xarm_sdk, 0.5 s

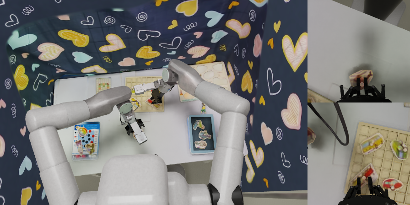R 487 -61 59, -6 38 -92, 99 16 0, 18. L 328 38 61, -26 -14 -96, -42 91 -2, 8. Camera 27 -40 1206, 36 -2 -93, -9 -100 -2
right.set_servo_cartesian([487.1, -60.5, 59.3, 179.8, -22.4, 99.4])
right.set_gripper_position(216)
left.set_servo_cartesian([328.2, 37.6, 61.4, -178.9, -17.0, -155.3])
left.set_gripper_position(101)

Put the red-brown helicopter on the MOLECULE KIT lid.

right.set_servo_cartesian([452.3, -149.6, 90.5, 180.2, -22.2, 108.7])
right.set_gripper_position(222)
left.set_servo_cartesian([351.5, 153.6, 75.0, -179.9, -17.5, -140.9])
left.set_gripper_position(0)
